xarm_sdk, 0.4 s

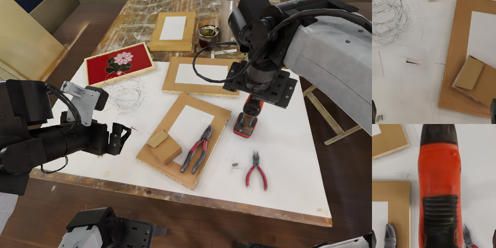R 371 -105 214, 40 -16 -90, -33 -94 2, 97. L 227 249 207, 66 -9 -75, -13 -99 1, 98. Camera 48 0 568, 50 14 -85, 16 -98 -7
right.set_servo_cartesian([370.7, -104.7, 213.9, 179.0, -25.5, -18.9])
right.set_gripper_position(838)
left.set_servo_cartesian([227.1, 249.2, 206.9, 179.5, -41.5, -7.0])
left.set_gripper_position(848)

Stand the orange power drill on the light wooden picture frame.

right.set_servo_cartesian([378.5, -114.2, 188.7, 179.1, -25.5, -19.0])
right.set_gripper_position(844)
left.set_servo_cartesian([226.9, 249.2, 206.7, 179.5, -41.4, -7.0])
left.set_gripper_position(850)
